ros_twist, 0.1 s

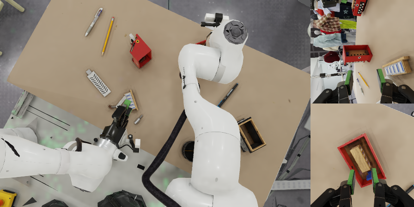R 667 -175 103, 10 10 -99, 38 -92 -6, 29. L 345 13 108, 94 0 -34, -34 -17 -93, 45. Camera 275 -137 1181, 11 6 -99, 43 -90 0

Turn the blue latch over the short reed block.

right_twist: {linear: {x: -0.020, y: -0.022, z: 0.036}, angular: {x: 0.00, y: 0.18, z: -1.10}}
right_gripper: {position: 0.013}
left_twist: {linear: {x: 0.000, y: 0.000, z: 0.000}, angular: {x: 0.00, y: 0.00, z: 0.00}}
left_gripper: {position: 0.045}
